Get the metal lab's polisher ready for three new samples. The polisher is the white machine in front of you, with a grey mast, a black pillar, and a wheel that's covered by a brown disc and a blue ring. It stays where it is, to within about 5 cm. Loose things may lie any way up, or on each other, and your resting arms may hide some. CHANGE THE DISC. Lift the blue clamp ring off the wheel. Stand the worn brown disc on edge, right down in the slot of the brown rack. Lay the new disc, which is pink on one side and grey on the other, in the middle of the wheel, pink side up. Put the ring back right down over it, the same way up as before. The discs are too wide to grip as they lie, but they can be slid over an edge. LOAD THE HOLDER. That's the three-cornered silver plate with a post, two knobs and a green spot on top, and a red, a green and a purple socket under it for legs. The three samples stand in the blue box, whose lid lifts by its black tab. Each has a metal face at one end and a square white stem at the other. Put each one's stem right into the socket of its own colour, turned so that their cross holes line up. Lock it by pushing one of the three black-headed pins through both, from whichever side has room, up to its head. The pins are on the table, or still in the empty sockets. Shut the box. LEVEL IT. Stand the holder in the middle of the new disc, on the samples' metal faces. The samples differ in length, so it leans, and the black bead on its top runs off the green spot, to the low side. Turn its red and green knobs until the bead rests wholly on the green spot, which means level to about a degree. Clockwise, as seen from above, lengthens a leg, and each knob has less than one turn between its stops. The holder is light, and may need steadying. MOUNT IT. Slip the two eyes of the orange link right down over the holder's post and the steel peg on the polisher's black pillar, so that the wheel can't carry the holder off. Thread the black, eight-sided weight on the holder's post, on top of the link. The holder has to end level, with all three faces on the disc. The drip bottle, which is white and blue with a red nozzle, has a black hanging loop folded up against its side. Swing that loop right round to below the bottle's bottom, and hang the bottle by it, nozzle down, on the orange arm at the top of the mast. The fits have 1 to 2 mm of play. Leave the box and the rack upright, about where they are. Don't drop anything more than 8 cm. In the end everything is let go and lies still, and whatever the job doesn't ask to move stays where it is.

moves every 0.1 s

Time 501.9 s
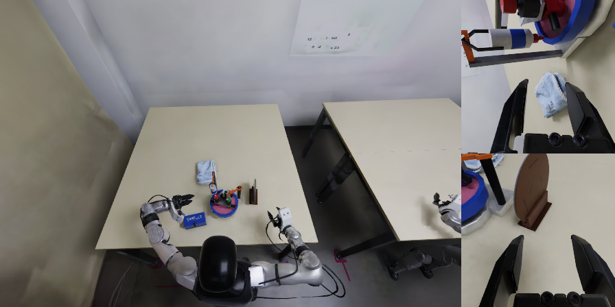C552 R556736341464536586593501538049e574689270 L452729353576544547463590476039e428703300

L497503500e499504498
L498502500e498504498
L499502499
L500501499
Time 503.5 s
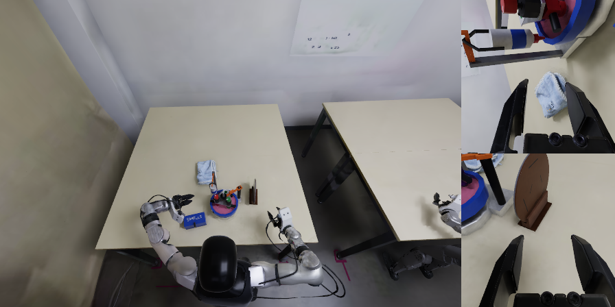C552 R556736341464536586593501538049e574689270 L452729353577544547463590476039e428703300

L498503499e499504498
L498503499e498504498
hold
hold
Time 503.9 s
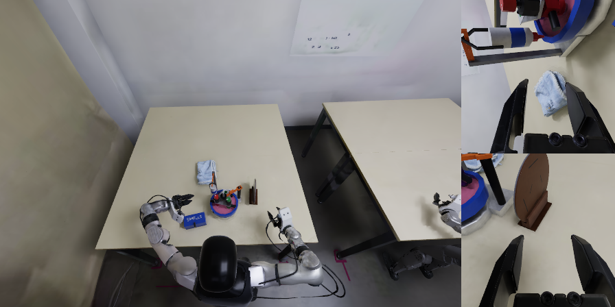C552 R556736341464536586593501538049e574689270 L451729353576545547462589475039e427704300

L499503499
L499503499
L499503499
L498504499
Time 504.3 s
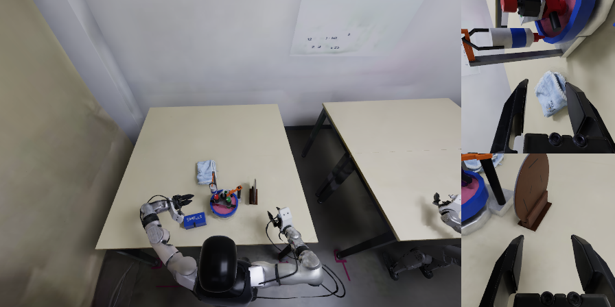C552 R556736341464536586593501538049e574689270 L452729353576544547463590476039e427704300

L498503499
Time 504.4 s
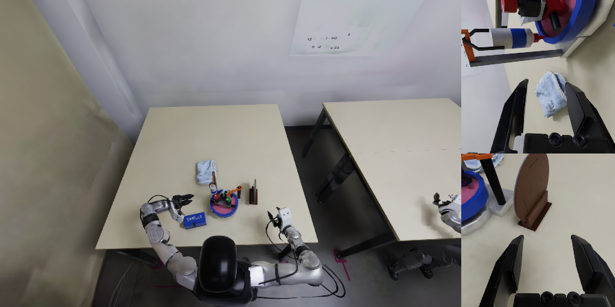C552 R556736341464536586593501538049e574689270 L452728353576544547463590476039e428704300

done
